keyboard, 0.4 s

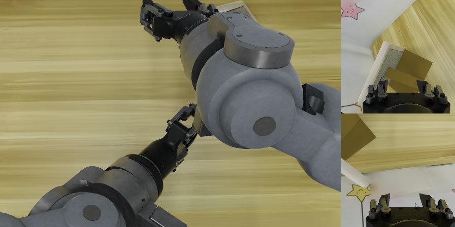R 7 579 167, -26 81 53, -96 -26 -8, 61. L 71 618 -8, 55 71 45, -28 66 -70, 61. Camera 829, 2 100 -1, 100 -2 0

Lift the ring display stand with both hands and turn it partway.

R> d13 f1 s2 q9 l13 x1 L> d30 r7 w5 i6 e4 j3 x1
